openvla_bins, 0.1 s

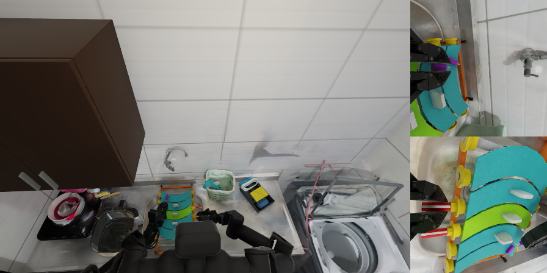R -43 555 1285, -61 28 75, -6 -95 30, 16. L -277 466 1274, 17 -41 90, 98 14 -12, 13. Camera 1352, 3 -70 -72

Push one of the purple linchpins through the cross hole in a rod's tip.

128 128 128 128 128 128 0 122 133 122 108 121 126 0
